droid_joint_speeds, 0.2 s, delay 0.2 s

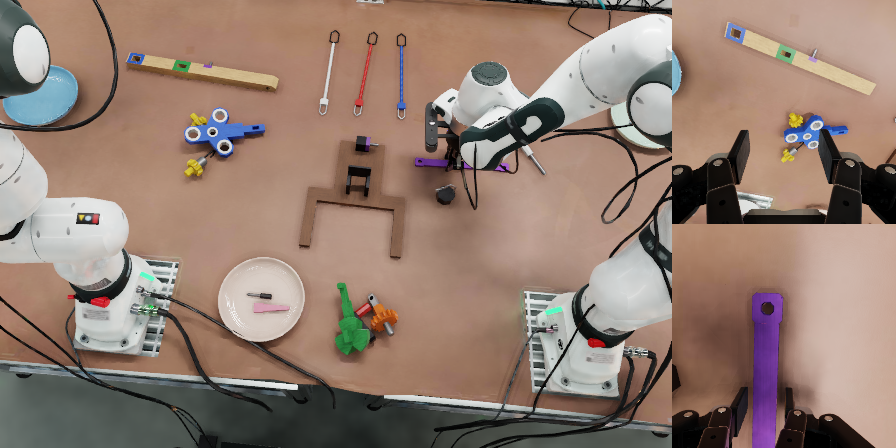R joints 17 22 16 -137 -17 159 -43, 403 -240 12, 0 1 -100, 100 1 0, 35. L joints 8 7 -8 -97 0 104 -16, 598 513 373, -1 -1 -100, 26 -97 1, 60. Camera -283 21 1153, 39 2 -92, 8 -100 1

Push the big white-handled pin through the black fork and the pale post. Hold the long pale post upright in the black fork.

[-0.08, -0.25, -0.01, 0.03, 0.14, -0.39, 0.13, 0.61, -0.10, 0.27, 0.07, -0.21, 0.04, 0.51, -0.99, 0.32]
